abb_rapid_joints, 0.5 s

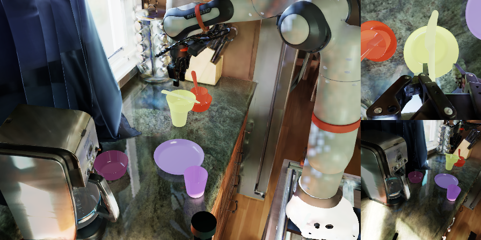R joints -6 6 -17 -108 3 116 -17, 548 -225 210, 0 0 -100, 12 99 0, 43. Camera 125 811 835, 30 -75 -59, -93 -37 0
MoveAbsJ [-5.9,6.4,-17.2,-108.4,2.6,115.7,-17.5], vmax, fine, tool0;
g_MoveTo 43.3;

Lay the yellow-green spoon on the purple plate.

MoveAbsJ [-6.4,8.0,-17.3,-105.7,3.1,114.8,-18.7], vmax, fine, tool0;
g_MoveTo 43.8;
